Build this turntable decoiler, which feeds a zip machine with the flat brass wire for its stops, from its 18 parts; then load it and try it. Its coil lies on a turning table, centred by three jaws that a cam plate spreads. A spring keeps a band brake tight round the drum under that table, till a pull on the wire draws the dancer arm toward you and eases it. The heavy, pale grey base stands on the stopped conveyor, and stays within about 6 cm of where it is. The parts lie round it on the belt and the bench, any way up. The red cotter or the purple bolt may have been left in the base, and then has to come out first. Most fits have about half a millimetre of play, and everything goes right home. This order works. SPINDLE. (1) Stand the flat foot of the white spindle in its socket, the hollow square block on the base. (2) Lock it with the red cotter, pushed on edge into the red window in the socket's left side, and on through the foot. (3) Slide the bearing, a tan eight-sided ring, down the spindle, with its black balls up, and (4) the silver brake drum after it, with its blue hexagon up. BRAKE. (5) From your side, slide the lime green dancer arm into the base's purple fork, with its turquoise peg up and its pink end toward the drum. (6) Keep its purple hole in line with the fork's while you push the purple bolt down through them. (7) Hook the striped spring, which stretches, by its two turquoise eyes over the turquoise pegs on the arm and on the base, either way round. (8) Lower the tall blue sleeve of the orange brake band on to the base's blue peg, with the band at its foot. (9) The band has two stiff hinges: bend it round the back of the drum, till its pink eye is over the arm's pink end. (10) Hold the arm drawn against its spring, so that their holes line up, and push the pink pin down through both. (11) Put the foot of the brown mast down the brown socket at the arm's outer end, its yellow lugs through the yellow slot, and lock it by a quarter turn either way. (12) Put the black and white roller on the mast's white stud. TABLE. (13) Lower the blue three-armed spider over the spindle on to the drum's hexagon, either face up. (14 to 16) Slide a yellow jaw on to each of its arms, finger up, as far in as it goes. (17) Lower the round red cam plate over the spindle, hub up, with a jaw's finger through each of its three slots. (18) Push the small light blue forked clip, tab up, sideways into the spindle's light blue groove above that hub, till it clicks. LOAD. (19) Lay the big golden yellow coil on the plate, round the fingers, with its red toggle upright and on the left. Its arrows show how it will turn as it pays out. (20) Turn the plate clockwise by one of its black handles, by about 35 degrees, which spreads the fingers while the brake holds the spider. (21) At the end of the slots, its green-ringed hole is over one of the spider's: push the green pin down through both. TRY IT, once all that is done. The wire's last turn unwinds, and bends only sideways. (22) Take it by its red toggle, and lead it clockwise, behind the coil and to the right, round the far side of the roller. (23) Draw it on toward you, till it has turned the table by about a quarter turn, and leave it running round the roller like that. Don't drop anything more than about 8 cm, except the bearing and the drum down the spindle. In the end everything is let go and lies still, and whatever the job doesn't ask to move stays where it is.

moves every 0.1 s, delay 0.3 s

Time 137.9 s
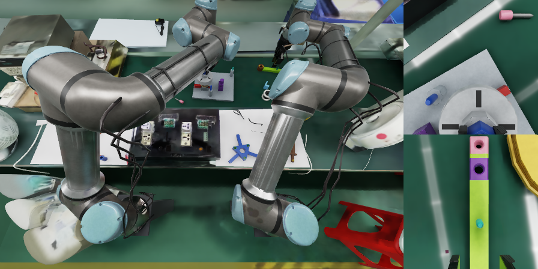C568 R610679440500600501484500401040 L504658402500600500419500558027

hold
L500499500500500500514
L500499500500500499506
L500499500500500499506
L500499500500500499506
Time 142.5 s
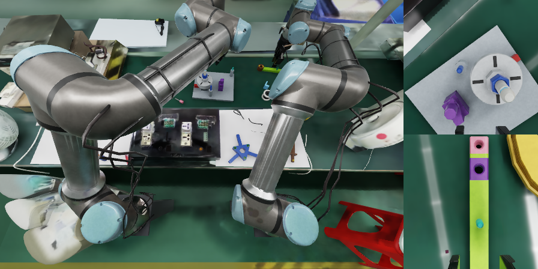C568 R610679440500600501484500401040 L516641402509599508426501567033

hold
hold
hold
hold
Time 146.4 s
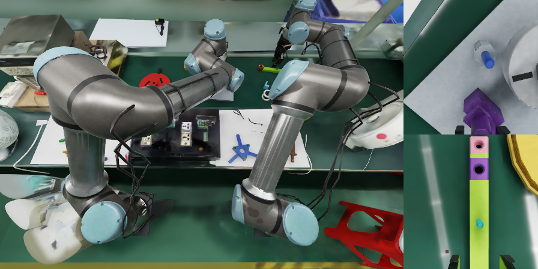C568 R610679440500600501484500401040 L528669399520597516436500577033

L500506501
L500505501
L500505501
L500505501
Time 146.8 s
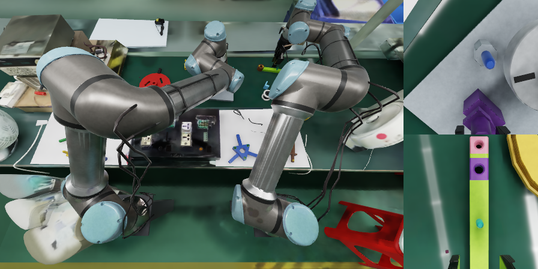C568 R610679440500600501484500401040 L528671399520597516436500577033

L500505501
L500505501
L500505501
L500505501
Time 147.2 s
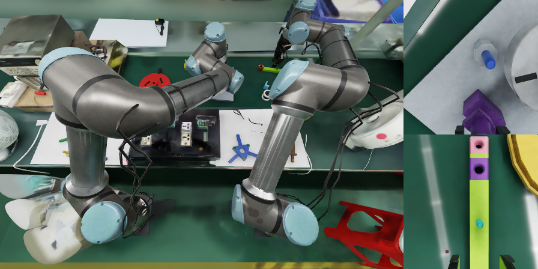C568 R610679440500600501484500401040 L529672399520597516436500577033

L501505500
L500504500
L500503500500500500466
L500502500500500500466
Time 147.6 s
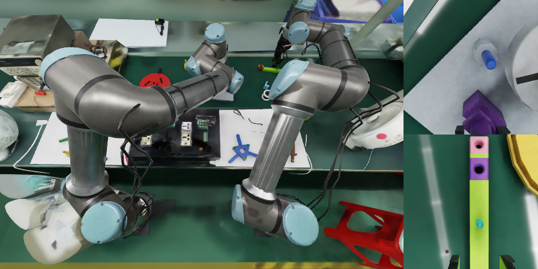C568 R610679440500600501484500401040 L529673400520597516436500577033

L500502500500500500466
hold
L500501500500500500475
L500501500500500500479
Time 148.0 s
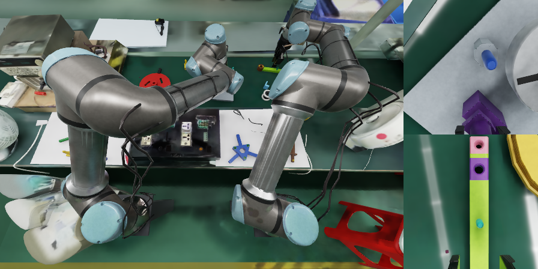C568 R610679440500600501484500401040 L529673400520597516436500577029

L500501500500500500479
L500501500500500500479
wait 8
L500497500
L500493500
L500489500
L500486499
L500482500
L500480500
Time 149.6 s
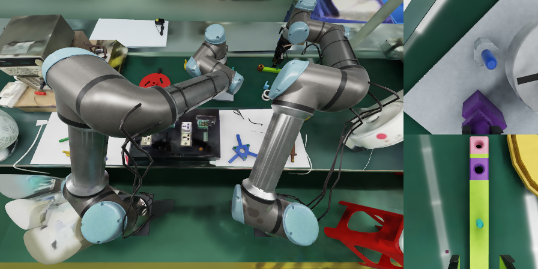C568 R610679440500600501484500401040 L529673400520596517436500577021

L501479501
L501478501
L501478501
L501479501
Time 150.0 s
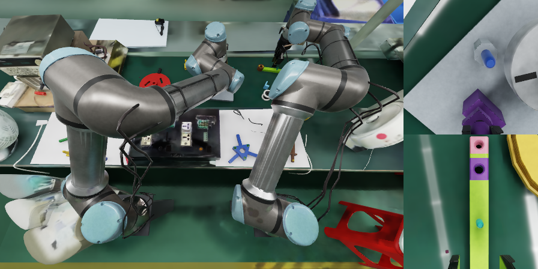C568 R610679440500600501484500401040 L529671400520597516436500577021

L501479501
L501479501
L501479501
L501479501
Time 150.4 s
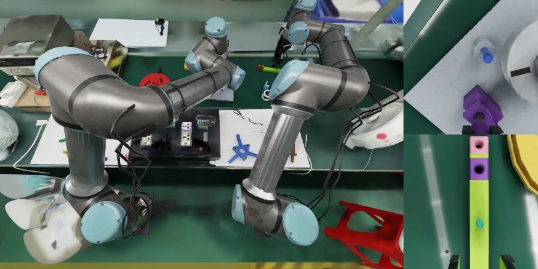C568 R610679440500600501484500401040 L529667400520597516436500577021

L501479501
L500479501
L500482501
L500486500
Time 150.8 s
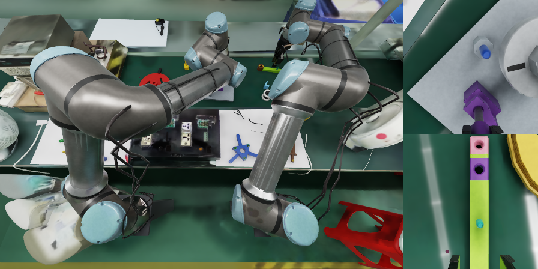C568 R610679440500600501484500401040 L529664400520597516436500577021

L500490500
L501492500
L501493501
L501494501
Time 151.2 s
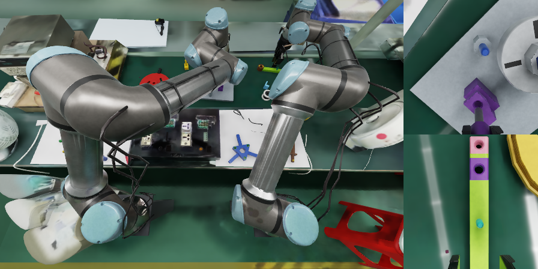C568 R610679440500600501484500401040 L529660400520597516436500577021

L501495501
L500496501
L500498500
hold
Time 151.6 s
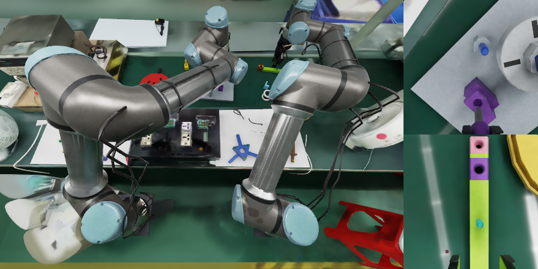C568 R610679440500600501484500401040 L529659400520597516436500577021

hold
hold
hold
hold
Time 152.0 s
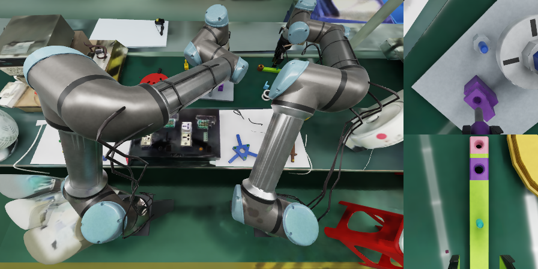C568 R610679440500600501484500401040 L529658400520596517436500577021

R500505500
R500509499
R500513499
R500516499
R500517499
R500517500
R500516500
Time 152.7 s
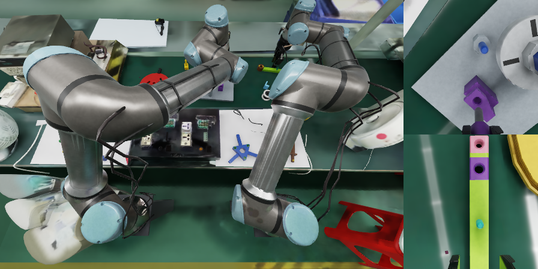C568 R610680440500600501484501401040 L529658400520596517436500577021

R500515500
R500513499
R500512499
R500511499
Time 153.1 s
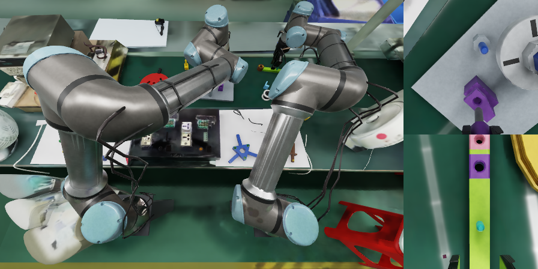C568 R610683440500600501484501401040 L529659400520596517436500577021

R500510500
R500510500
R500509500
R500508500
